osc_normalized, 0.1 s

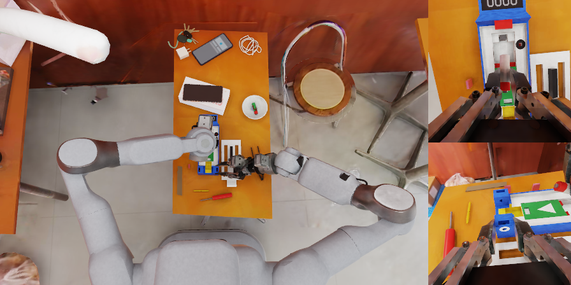R 361 -44 48, 3 81 -58, 100 -3 1, 28. L 472 -7 63, 27 -5 -96, -12 -99 2, 14. Camera 118 -30 1391, 25 0 -97, -1 -100 0

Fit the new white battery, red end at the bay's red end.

[0.000, 0.000, 0.000, 0.000, 0.000, 0.000, 1.00, 0.022, -0.013, -0.018, -0.001, -0.001, 0.017, 1.00]
